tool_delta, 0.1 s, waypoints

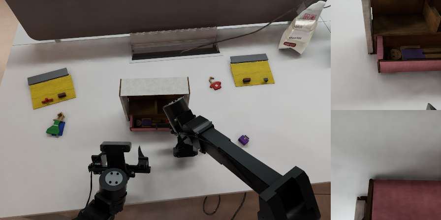R 53 724 372, -2 81 58, -100 -1 -1, 9. L -127 685 257, 3 38 92, 100 1 -3, 87. Camera 756, 0 87 50, 100 0 0

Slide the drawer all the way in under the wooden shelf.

R495501506497500496491 L500500500501500500499
